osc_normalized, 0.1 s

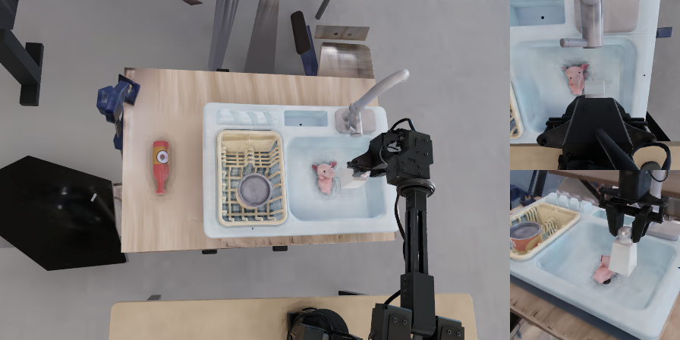R 303 -73 115, -1 -1 -100, 0 -100 1, 25. Camera 141 255 759, 23 -17 -96, -1 -98 18

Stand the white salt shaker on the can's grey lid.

[-0.015, 0.075, 0.019, 0.003, 0.004, -0.007, 0.24]
